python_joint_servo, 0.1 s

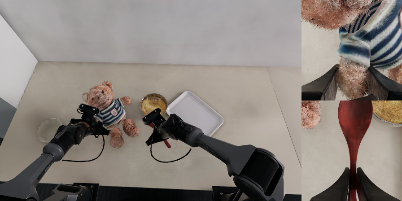R joints 52 100 -65 -4 43 14, 254 -12 108, 21 15 -97, 62 -78 1, 9. L joints -6 74 -31 0 21 11, 283 266 126, 52 -5 -86, -25 -96 -9, 33. Camera -8 7 868, 49 3 -87, 4 -100 -1
right.servo_j([0.912, 1.747, -1.128, -0.070, 0.747, 0.239])
right.gripper.move(0.009)
left.servo_j([-0.112, 1.297, -0.544, -0.006, 0.365, 0.195])
left.gripper.move(0.033)

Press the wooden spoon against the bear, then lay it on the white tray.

right.servo_j([0.925, 1.732, -1.156, -0.056, 0.761, 0.225])
right.gripper.move(0.000)
left.servo_j([-0.110, 1.277, -0.552, -0.025, 0.376, 0.209])
left.gripper.move(0.000)
